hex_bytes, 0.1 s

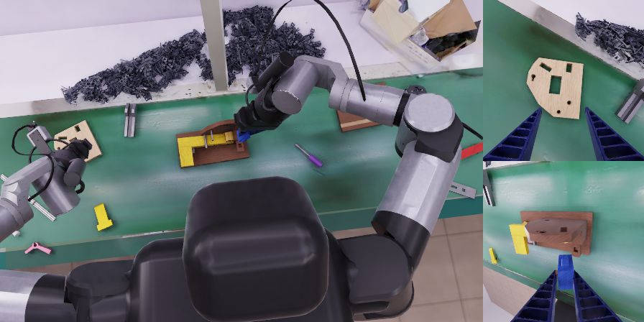R 8 1013 281, -41 91 -6, 90 42 14, 23. L -476 1066 249, -25 82 51, 80 -12 59, 62. Camera 1159, 0 98 20, 100 0 0

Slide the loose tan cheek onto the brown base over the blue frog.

800800800800800800FFF80A77C875815887874643
